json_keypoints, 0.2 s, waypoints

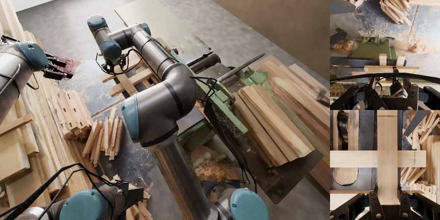R 676 282 49, 0 -1 -100, -57 82 -1, 48. L 509 417 257, 34 -47 -82, 81 59 0, 71. Camera 73 3 753, 44 0 -90, 0 -100 0
{"right": {"points": [675.8, 282.6, 169.4, 695.3, 254.1, 49.6, 656.7, 309.5, 49.2]}, "left": {"points": [468.7, 473.2, 354.8, 545.8, 444.0, 256.5, 472.5, 390.6, 256.7]}}

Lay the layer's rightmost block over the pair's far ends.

{"right": {"points": [675.6, 282.4, 169.8, 701.7, 244.8, 50.1, 650.3, 318.8, 49.5]}, "left": {"points": [468.5, 473.2, 354.6, 545.6, 444.0, 256.3, 472.4, 390.8, 256.5]}}
